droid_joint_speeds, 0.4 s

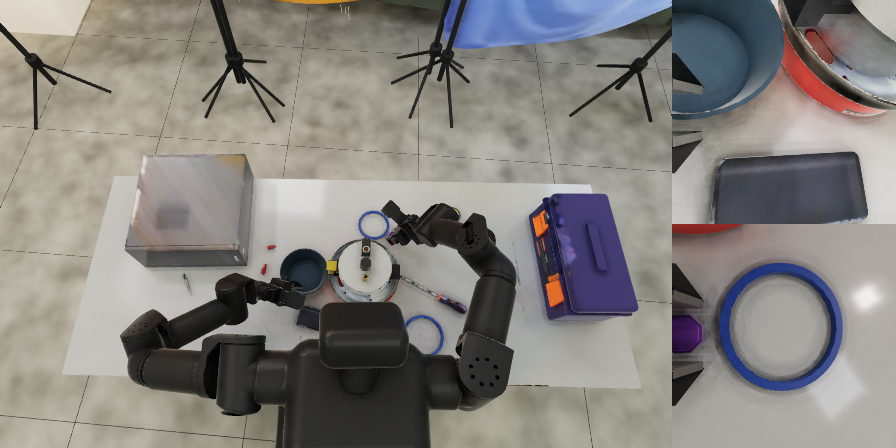R joints -82 -23 136 -64 -93 17 9, 512 -161 24, 23 28 -93, 78 -62 0, 41. L joints -13 67 -59 -114 -12 12 -31, 285 182 52, 19 -48 -86, -92 22 -32, 29. Camera -19 35 1404, 38 1 -92, 3 -100 0

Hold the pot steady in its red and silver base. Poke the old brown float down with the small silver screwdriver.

[-0.34, -0.41, 0.11, -0.65, 0.23, -0.14, -0.01, 0.31, 0.00, 0.39, 0.12, -0.20, 0.11, -0.16, -0.08, 0.72]
